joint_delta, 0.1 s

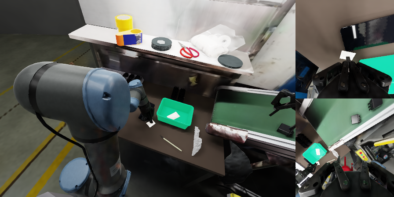R joints -80 -74 -94 -103 90 49, 378 -370 404, 0 0 -100, -65 -76 0, 60. L joints -82 -104 -127 -50 68 -65, 432 124 23, -11 -39 -91, 96 -28 0, 1. Camera -6 20 778, 63 19 -75, 33 -94 3

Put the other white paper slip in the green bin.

R500500500500500500501 L500491497511500500499
